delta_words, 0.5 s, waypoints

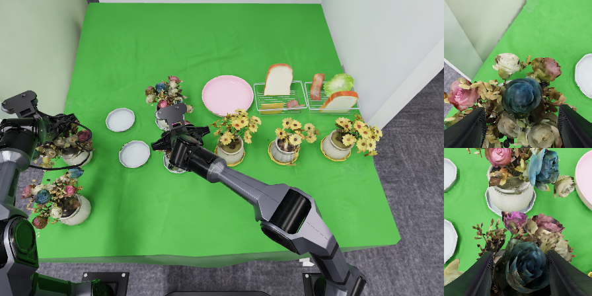R -126 679 418, -22 70 68, 94 -3 34, 42. L -486 647 404, -34 79 51, 83 0 55, 57. Camera 855, 1 88 47, 100 -1 0

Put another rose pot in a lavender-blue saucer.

R right 6 up 19 near 15 tipaway 0 open 15 L left 11 down 34 away 18 ccw 1 open 1
